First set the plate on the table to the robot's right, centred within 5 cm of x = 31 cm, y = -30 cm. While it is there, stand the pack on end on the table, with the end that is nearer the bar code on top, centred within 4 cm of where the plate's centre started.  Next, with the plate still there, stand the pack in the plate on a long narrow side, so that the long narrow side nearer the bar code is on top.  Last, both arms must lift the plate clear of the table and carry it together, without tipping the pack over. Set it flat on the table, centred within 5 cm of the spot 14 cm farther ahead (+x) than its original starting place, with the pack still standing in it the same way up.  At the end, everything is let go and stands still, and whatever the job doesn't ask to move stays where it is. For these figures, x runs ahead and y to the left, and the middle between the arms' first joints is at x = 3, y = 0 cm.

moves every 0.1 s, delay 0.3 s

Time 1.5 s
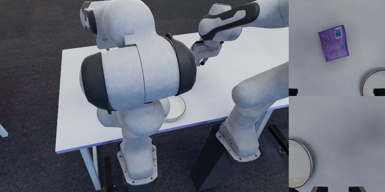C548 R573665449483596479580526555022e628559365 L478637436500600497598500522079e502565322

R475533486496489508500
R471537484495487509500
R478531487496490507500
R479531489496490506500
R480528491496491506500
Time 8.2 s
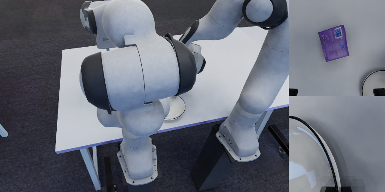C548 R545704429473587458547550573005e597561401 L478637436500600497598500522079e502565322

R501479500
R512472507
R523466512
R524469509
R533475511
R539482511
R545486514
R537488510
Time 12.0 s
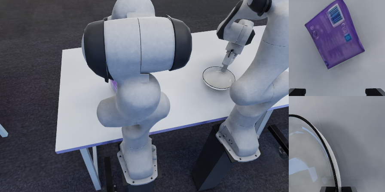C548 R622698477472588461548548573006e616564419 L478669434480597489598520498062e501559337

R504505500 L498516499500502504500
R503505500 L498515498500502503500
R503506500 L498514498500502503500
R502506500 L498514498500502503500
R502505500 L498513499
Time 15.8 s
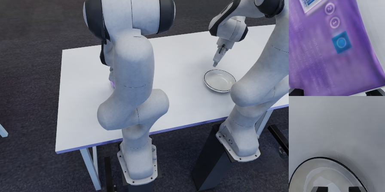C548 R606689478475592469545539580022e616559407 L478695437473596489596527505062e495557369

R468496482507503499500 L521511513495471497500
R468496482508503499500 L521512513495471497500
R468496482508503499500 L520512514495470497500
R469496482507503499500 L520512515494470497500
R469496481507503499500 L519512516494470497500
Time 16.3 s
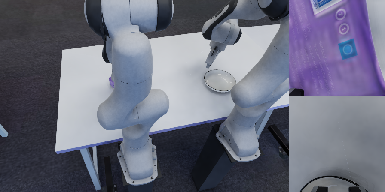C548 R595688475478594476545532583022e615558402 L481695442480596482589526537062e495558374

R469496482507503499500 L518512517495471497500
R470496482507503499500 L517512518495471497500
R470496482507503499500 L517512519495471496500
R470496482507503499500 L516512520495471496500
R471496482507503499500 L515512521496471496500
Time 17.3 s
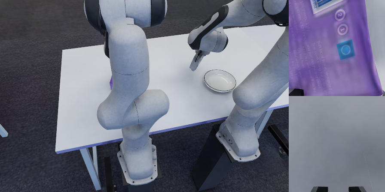C548 R573687469481598489545518588022e613557396 L487695454498597475542524587062e492561384

R473496482507503500500 L505513521496471496500
R473496483507503500500 L504513521496471496500
R473497484507503499500 L503513521496471496500
R474497484507502499500 L501512520496471496500
R474498484507502499500 L500512520497471496500
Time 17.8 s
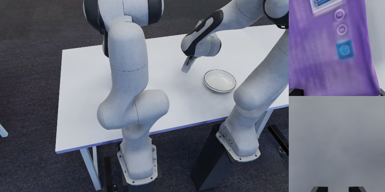C548 R562687466481598497544511589022e611557394 L488695461508597477509523597062e490562388

R475499485507502499500 L499513519497472496500
R475500485507502498500 L497513519498472497500
R474501486507501498500 L495513518498471497500
R474502486507501498500 L494513518499471497500
R473502487507501499500 L492513516499472497500
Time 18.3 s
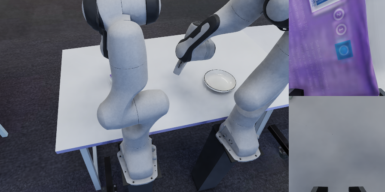C548 R551685462482598504545505589022e609557393 L486695467518596480474524594062e488564391

R472502488507502499500 L491512515500473498500
R471502489507502499500 L492512512500478498500
R471501490507502499500 L494512510500483498500
R471501492506502500500 L497503509500489498500
R471501493506502500500 L499493509500494498500
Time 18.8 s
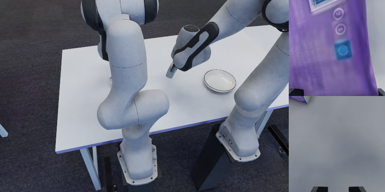C548 R542685458484598511544497590022e606557393 L483695471525596487444525579062e487565393

R473502494506502501500 L500478510500497498460
R475502494505502501500 L501464511501499498460
R478502494504502501500 L501454509501501498476
R476502493504501501500 L496460503504508496500
R473501492505501501500 L491468497507516496511
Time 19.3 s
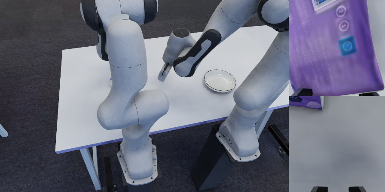C548 R531684455486597519544489589022e603558395 L482693473526596491435524572035e487564392

R471501491505501500500 L487480491510522495500
R470502490505502500500 L485488487511525494500
R469502490505502500500 L485493485512525493500
R469502489505502499500 L485495486514526493500
R468501489505501499500 L486495488515526493500
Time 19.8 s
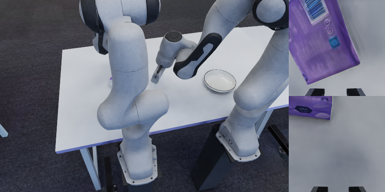C548 R523684453486596525543483589022e600559398 L478684476526597496446518582023e488562387

R468501488506501499500 L486494489516526493500
R468501488506501499500 L486494489516525494500
R469502488506501499500 L486494490517525494500
R469502489506501499500 L486494490517525494500
R470502490506501500500 L486494490517526494500
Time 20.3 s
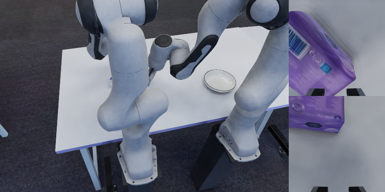C548 R512683450487594531542477588022e596561401 L470684471531595501475508596023e486561384

R471502490506501500500 L486494491517526494500
R471502490506501500500 L487494491517526494500
R479502492504502500500 L494493494512519495500
R481502492504502500500 L495493494512519494500
R484502493504501500500 L496493494512520493500
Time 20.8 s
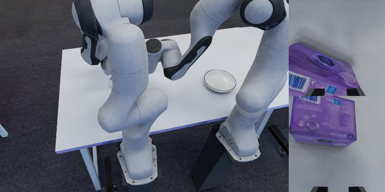C548 R502683448488592537542471586022e591562403 L462685468537593508505490599023e484561383

R487502494503501500500 L497493495510517493500
R489502493503501500500 L496493496509516493500
R490502494503501500500 L497493498509515493500
R491501494503501500500 L498493500509514493500
R492501494503501501500 L498493501509513493500
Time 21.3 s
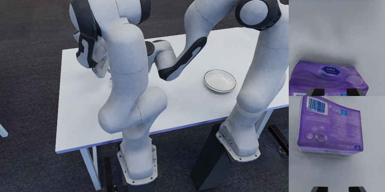C548 R496683446488591540542468585022e588564404 L457685465540591510525478594023e482561382

R491501493503501501500 L498494502508512493500
R490501493503501501500 L498494503508511493500
R491502493503501500500 L500494505507509494500
R493502494 L502494507505507494500
R495502494 L503493507504505494500
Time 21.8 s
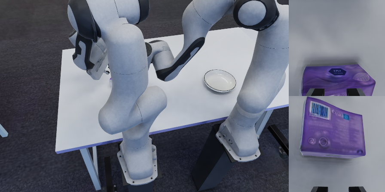C548 R494683446489590541541466585022e587565404 L455685462544589511538471588023e481561382

R496502495 L504493508503504494500
R497501495 L504493507503503495500
R498501496 L504493507503503495500
R499501497 L504494507503503495500
R499501498 L504494507503503495500
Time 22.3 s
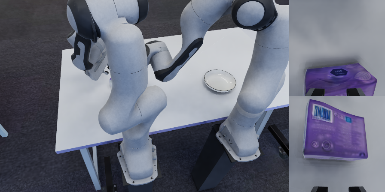C548 R492683445489590543541465584022e586565405 L454685462545589511541469585023e481561382

R499501497 L504494507503503495500
R499501497 L504493507503503495500
R499501497 L504493507503503495500
R499501497 L503494506503502496500
R499501497 L503496505502502496500
R500500498 L503496504502502496500
R500500499 L503496504502502496500
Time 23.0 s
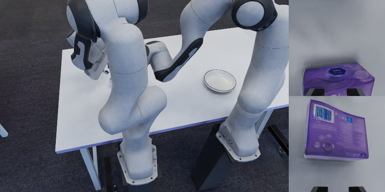C548 R492683445489590543541465584022e585565405 L454685462546588511542467585023e481561382

L503496505502501496500
L503496505502501496500
L503496505502501497500
L503496504502502497500
L503496504502502497500
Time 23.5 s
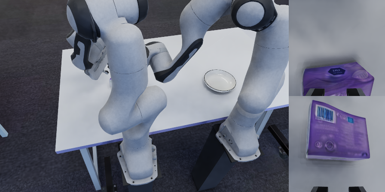C548 R492683444489589544542464584022e585565404 L454685462546588511542467584023e480561382

L503496504502502497500
L503496504502502497500
L503496504502501497500
L502496504501501497500
L502497504
L502497503
L502497503
L502497503
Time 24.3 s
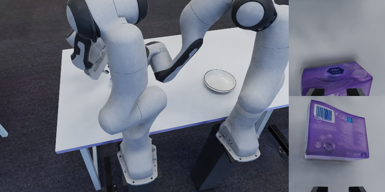C548 R492683444489589544542464583022e585565404 L454685463547587512542466584023e480561382

L502497503
R497509501 L501506503
R493518501 L499516503
R489531502 L497528502
R485538503499501501500 L495535502
R484538503 L494535503501501501500
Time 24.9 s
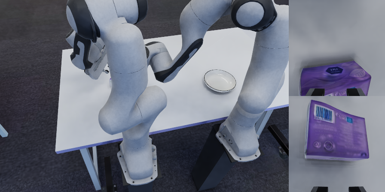C548 R492684444489589544542464583022e584566405 L454685463549587512542465584023e480562383

R483534504 L495532503
R483527504 L498525503502500503500
R484520504 L499519502502500503500
R484512504 L503511501502500503500
R485507504 L506506500
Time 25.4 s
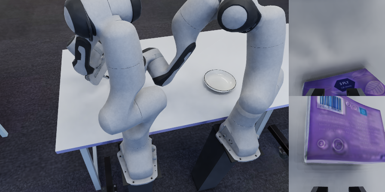C548 R489695445490589545543463582022e577571410 L454695462551585511542464583023e476565390

R486504505 L508503499501499503500
R490503503 L507502499501499503500
R491503503 L508502497501499503500
R491503503 L509502495501499503500
R490503504 L510501494501500503500
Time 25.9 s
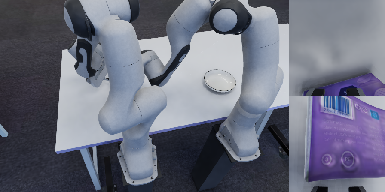C548 R484698447489589545544464582022e573575412 L454698462551585511542463583023e474567392

R491503504 L509500494501500503500
R493503503 L508499495501500503500
R494503502 L508499494501500503500
R495503502 L508499494501500503500
R495503502 L508499494
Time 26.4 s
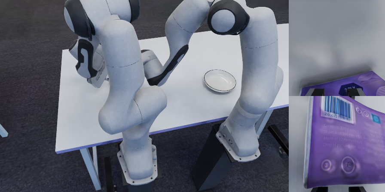C548 R482698448488589545544464582022e572576413 L455699462551585511542463583023e475566392

R496503502 L509499494
R496502501 L509499494
R497502501 L510499494
R497501501 L510499494
R497501501 L509499494
R497501501 L509500495
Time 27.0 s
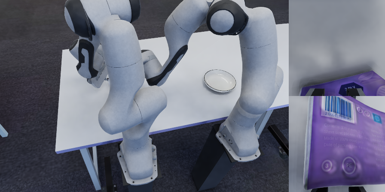C548 R482699448488589545543464583022e572577413 L455699462549586513543463583023e475566392

R497501501 L509500495
R497501501 L509500495
R497501501 L509500496
R497501501 L509500496
R497501501 L509500496
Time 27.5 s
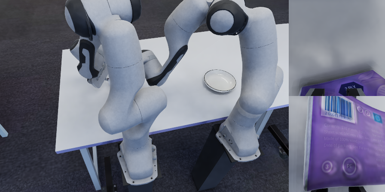C548 R482699448489589545543464583022e572577413 L455699462548587513543464583023e476566391

R497501501 L508500496
R497501501 L508500496
R497501501 L508500496
R497501501 L508500496
R497501501 L508500496
R497494501 L508494496498500499500
R497488501497499500500 L508488496497500499500
R498479502493498503500 L509479495492498501500
R498470502490497505500 L509471495488497503500
R499466503485495509500 L509469494482495506500
R502465503481493512500 L511470493479494507500
R504467503479492513500 L513473492475493507500
R505469504478491514500 L513477492473493506500
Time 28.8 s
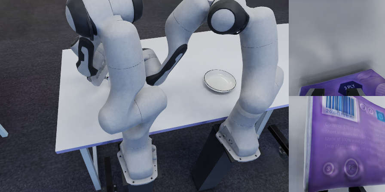C548 R481697448489591539543469585022e574576415 L455695462544589510543469585023e477564389

R507470502478492514500 L516480490472492506500
R509471500478492515500 L517482488471492507500
R519473493478492515500 L527484481471492507500
R526475487478493515500 L535485475471492507500
R520480488485495512500 L529490478477494506500
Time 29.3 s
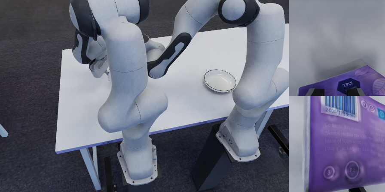C548 R484690450477597509538500593022e585573422 L456687461534593490537496593023e482562385

R523483485487496511500 L532491475479494506500
R525484481486496510500 L535492472480494506500
R524485480487496509500 L534493471481495505500
R528486479487496508500 L538493470482495505500
R531486477487497508500 L541493468482495506500
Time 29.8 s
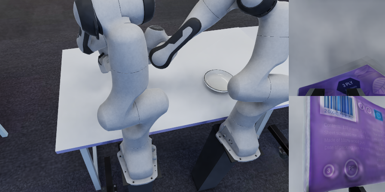C548 R494685446467593484530526592022e602572430 L466683455530590469530523593023e485561384

R528487477488497508500 L538493469483496506500
R530487476488498508500 L540493468483496506500
R531487475487498508500 L541493467483496506500
R528488477488498508500 L538493469484496505500
R530488476488498508500 L540494468484496505500
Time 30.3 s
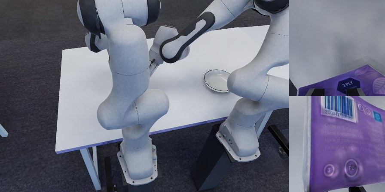C548 R507683439465588467524542587022e618573434 L479682447529584454524540589023e488560382

R532488475487498507500 L542494468484495505500
R529489477488499507500 L540494471486495504500
R531489476488499506500 L542494471486495504500
R532490474488499506500 L544493470485495503500
R529490476489499506500 L541493472486495503500
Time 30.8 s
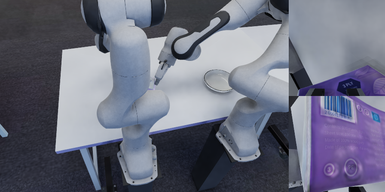C548 R520682432464580452518556581022e635578436 L491681438527577442519555581023e491559381

R530490475488500506500 L542494472485495503500
R529491476488500506500 L541494473486495503500
R527491477489500505500 L539494475486496503500
R518491482492501504500 L531494482489497503500
R514491484493501504500 L527494485490497503500
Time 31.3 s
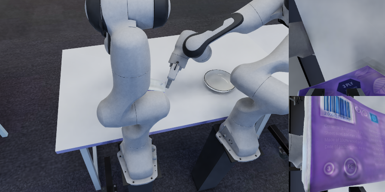C548 R534681425464571439513568572022e650583435 L504681428528568433514566573023e494559380

R512492485494501503500 L525494488490496502500
R511493485494500503500 L524495489490496502500
R509494486495501502500 L522496491491497502500
R508495487495501502500 L521496493492497502500
R506496488496501502500 L520497494492498502500
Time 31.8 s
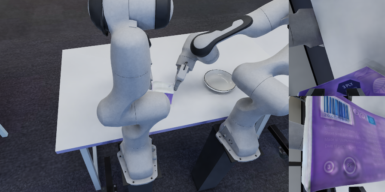C548 R542681420464563431509576564022e660587432 L513681422529561427511574566023e495559380

R503496490497502502500 L517497497493498501500
R503496490496502502500 L516497498493498501500
R504497490495502502500 L517497498492497501500
R505497489494501502500 L518497497492497502500
R503497490495502502500 L516497499493498502500
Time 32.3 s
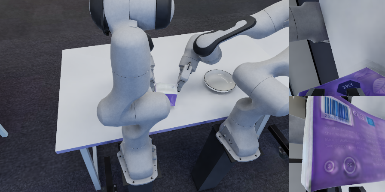C548 R546680418465559428508579561022e663589431 L516681419530558424510577563023e496559381

R501497491497502502500 L514497501494498501500
R499497492498502502500 L512497502495499501500
R498497492498502502500 L511497503496499501500
R498497492498502501500 L511496504496499501500
R498497492498502501500 L511496504496499501500
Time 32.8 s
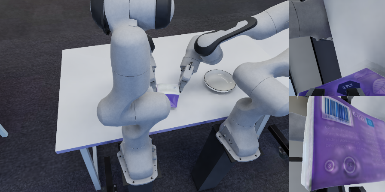C548 R548680417465557425507581558022e665590430 L518681417530555422509580560023e496560382

R498497492498502501500 L511496504496499501500
R498497492499502501500 L511496504496499501500
R498497493499502501500 L511496504496499501500
R498497493499503501500 L511496504497499501500
R498497493499503501500 L511496504497499501500
R498497492499502501500 L511496504497499501500
R498497492499502501500 L511496504497499501500
R498500493497502501500 L511499505495499501500
R498502493495502501500 L511501505493499501500
R497506494493502501500 L510506506491499501500
R496510495491502500500 L510510508489499501500
R495512496492502500500 L509512510489499500500
R495512496493501500500 L509513511490499500500
R494508496495501500500 L508508511492499500500
R494503496497501500500 L507503511494499501500
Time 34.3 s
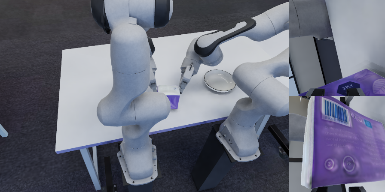C548 R548682417464552423507584553022e665592432 L519683416531551420509583556023e496561385

R500498496 L498499511496499501500
R508497495 L490499510496500502500
R518485495 L481499510498499501540
R527474496 L472499509499498499540
R526473494 L472498509499499499540
